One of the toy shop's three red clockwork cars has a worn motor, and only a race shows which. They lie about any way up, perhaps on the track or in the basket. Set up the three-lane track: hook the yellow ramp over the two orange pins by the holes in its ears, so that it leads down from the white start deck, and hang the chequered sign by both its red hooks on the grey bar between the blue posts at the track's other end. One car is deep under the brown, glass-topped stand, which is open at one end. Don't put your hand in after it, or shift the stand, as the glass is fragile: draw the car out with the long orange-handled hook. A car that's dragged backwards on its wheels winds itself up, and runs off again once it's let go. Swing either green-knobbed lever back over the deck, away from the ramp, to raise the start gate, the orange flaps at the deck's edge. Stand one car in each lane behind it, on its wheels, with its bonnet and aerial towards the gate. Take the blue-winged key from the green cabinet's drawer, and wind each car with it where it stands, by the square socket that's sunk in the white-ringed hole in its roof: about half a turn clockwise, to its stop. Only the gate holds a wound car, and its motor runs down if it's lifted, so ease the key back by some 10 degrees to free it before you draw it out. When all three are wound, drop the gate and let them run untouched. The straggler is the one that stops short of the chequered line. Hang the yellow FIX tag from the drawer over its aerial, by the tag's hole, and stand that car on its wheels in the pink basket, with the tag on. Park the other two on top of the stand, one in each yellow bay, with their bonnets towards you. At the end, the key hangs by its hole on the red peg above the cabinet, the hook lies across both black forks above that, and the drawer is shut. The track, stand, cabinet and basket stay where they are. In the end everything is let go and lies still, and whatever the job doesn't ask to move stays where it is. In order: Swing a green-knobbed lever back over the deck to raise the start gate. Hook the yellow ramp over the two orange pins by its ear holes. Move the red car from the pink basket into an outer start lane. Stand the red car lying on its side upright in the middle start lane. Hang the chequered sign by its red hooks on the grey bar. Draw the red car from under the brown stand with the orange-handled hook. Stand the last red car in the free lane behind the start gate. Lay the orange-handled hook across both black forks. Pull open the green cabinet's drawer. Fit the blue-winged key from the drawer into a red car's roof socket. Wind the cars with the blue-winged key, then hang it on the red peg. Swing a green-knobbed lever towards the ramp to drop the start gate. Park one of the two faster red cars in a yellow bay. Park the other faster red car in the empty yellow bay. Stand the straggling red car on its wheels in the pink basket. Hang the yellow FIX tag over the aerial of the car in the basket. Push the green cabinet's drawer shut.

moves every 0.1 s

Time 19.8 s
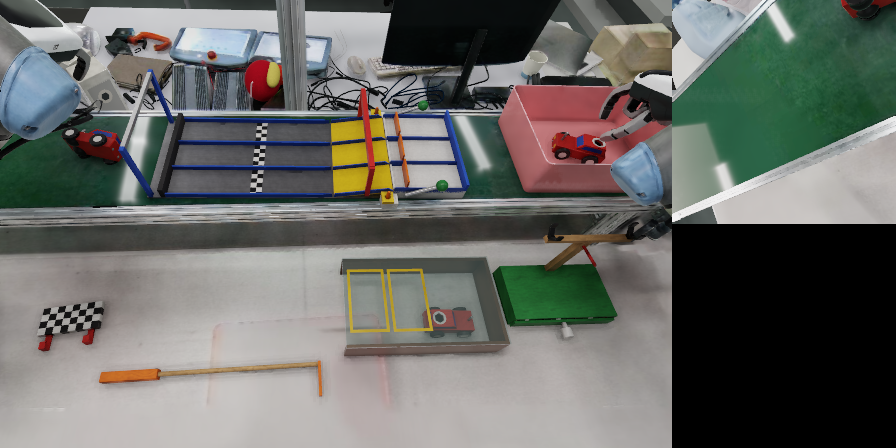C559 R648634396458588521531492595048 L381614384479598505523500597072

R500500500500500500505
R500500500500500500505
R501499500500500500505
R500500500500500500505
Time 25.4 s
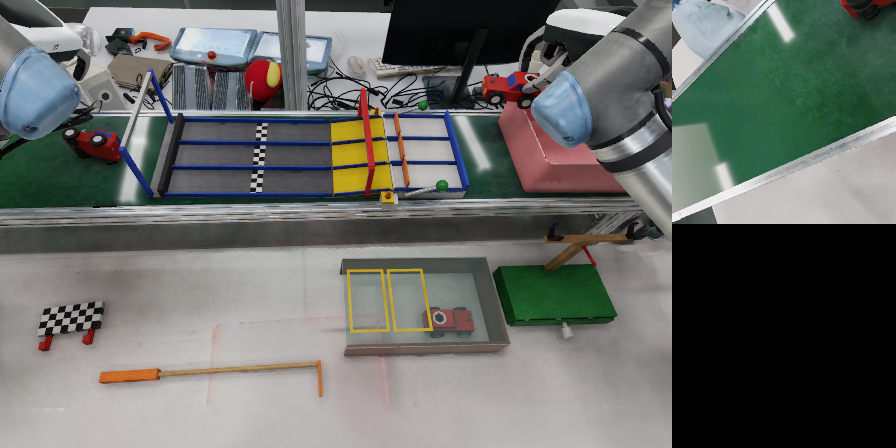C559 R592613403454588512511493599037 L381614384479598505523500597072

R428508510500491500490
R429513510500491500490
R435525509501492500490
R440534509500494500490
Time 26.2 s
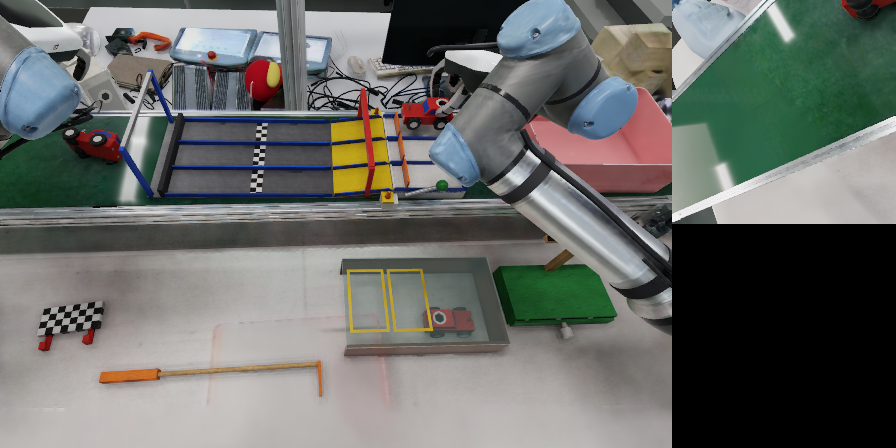C559 R559633408453588505498493600037 L381614384479598505523500597072

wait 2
R500501501
R500503502501500500490
R500510502
R500517501
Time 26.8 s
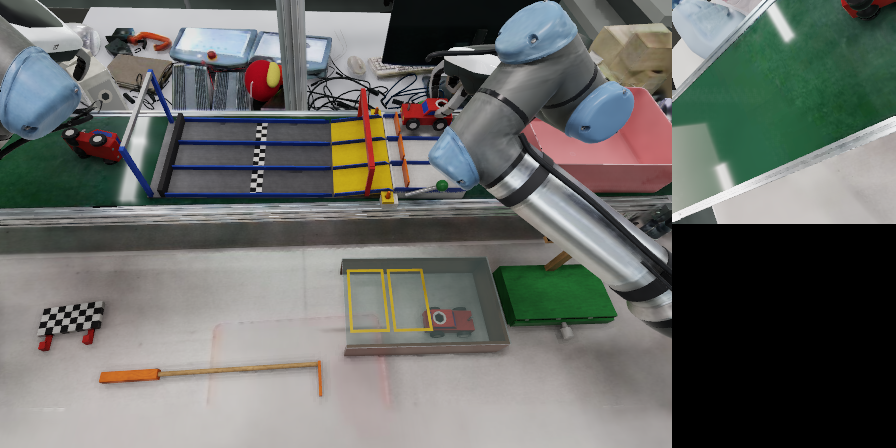C559 R558635408453588506498492600037 L381614384479598505523500597072

R500517501
R500512500
R500505500
R500502500
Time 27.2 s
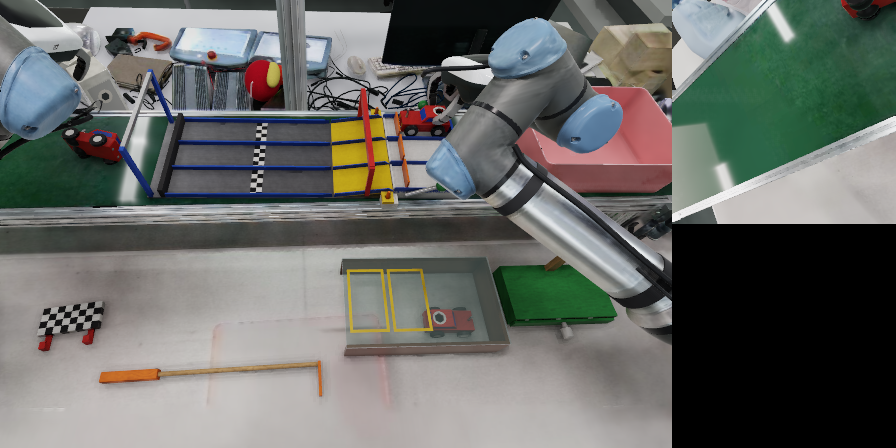C559 R559639408454588506498492600037 L381614384479598505523500597072

hold
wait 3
R500500500500500500520
R500500500500500500520
R500500500500500500518
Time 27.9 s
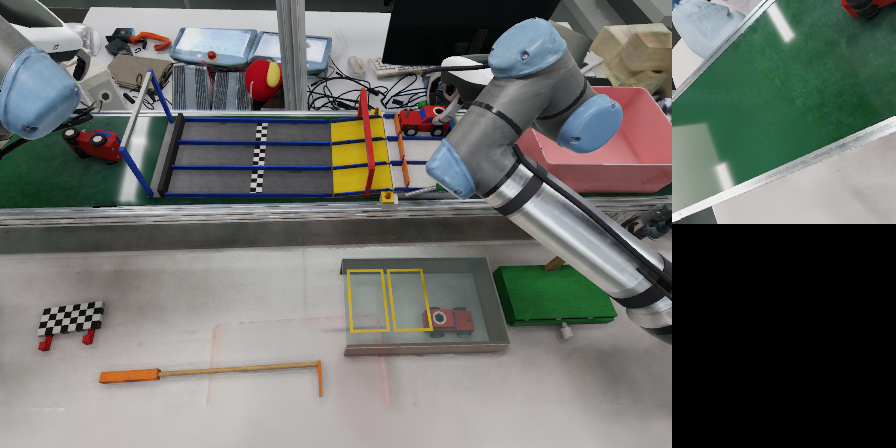C559 R559639408453588506498492600038 L381614384479598505523500597072

R500500500500500500506
R500500500500500500506
R500500500500500500505
R500500500500500500505
R500500500500500500505
R500500500500500500505
R500500500500500500505
R500487500500500500505 L503523501
R500473500500500500505 L505547502
R495457496501498498505 L504541502
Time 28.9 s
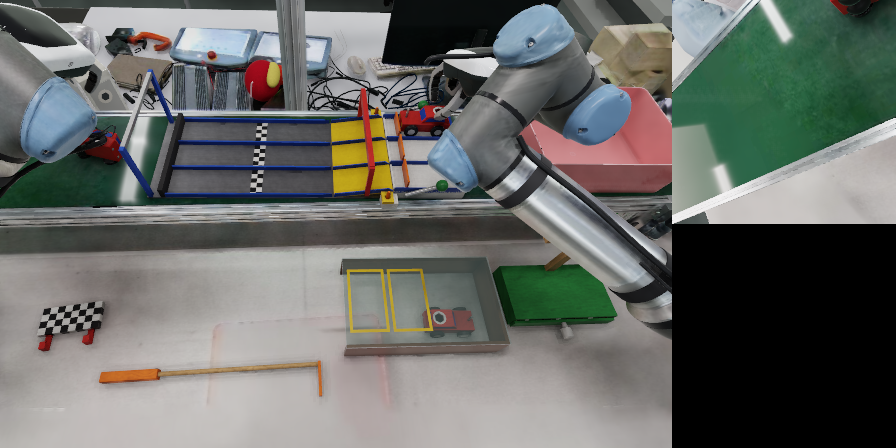C559 R558634408454588506498493600039 L382624385479598505523500597072

R490451492501497496505 L501518500
R470459477502491488506
R454471466503488481506
R441480457504484476507
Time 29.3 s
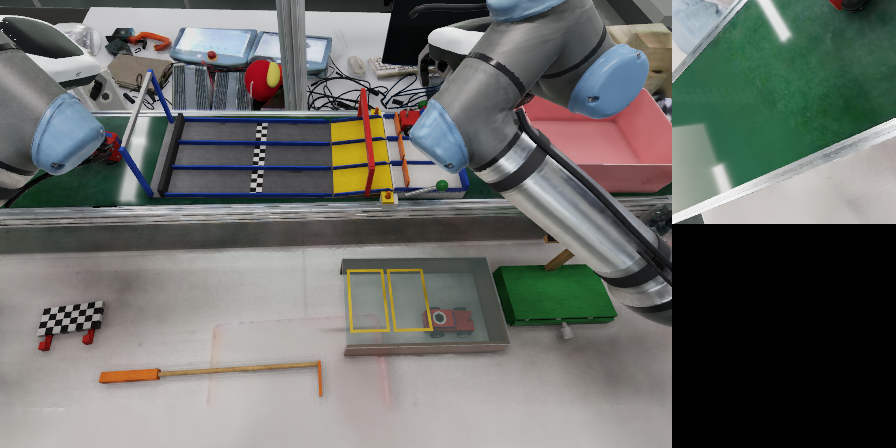C559 R550621401465594504488491599040 L383626385479598505523500597072

R440481456504484476507
R440480455503484476507
R440480455504484476506
R440480456504484476507
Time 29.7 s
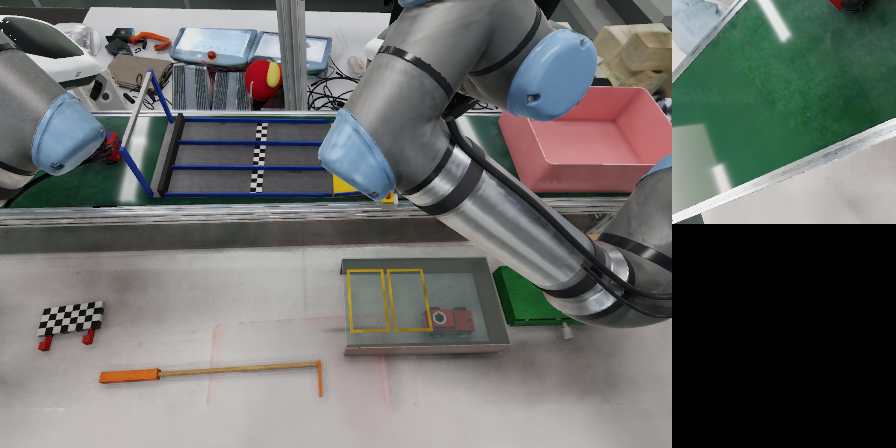C559 R528614385495600504466494594042 L383626385479598505523500597072

R441482456504484476507
R462488472502490484506
R484495488501496493505
R501500500500500500505
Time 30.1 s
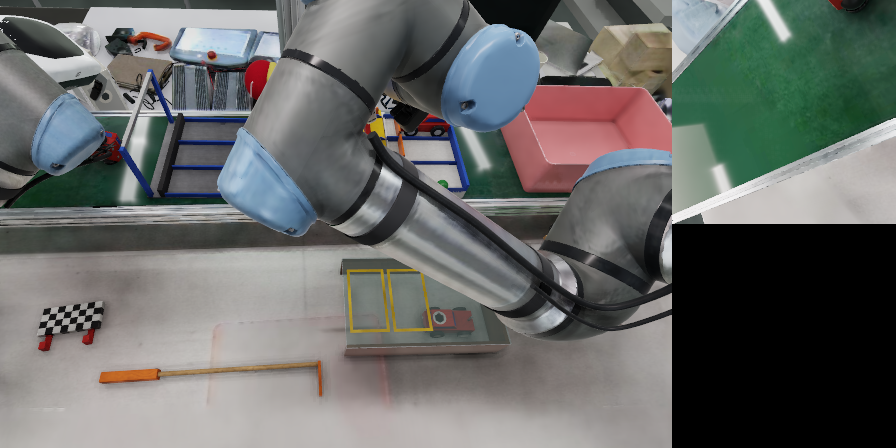C559 R513610374515598509452500588044 L383626385479598505523500597072

R501500500500500500505
R500501499500500500505
R500500500500500500505
R500500500500500500505
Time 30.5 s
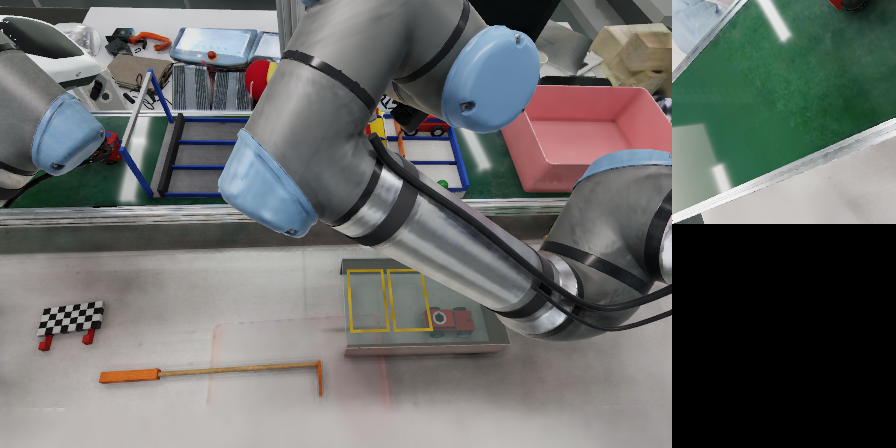C559 R513610374515598509452500588044 L383626385479598505523500597072

R500500499500500500505
R500500500500500500505
R500500500500500500505
R500500500500500500505
R500500500500500500505
R500500500500500500505
R500500500500500500505 L501520501500501500500
R500500500500500500505 L503541502
R500500500500500500505 L503551502
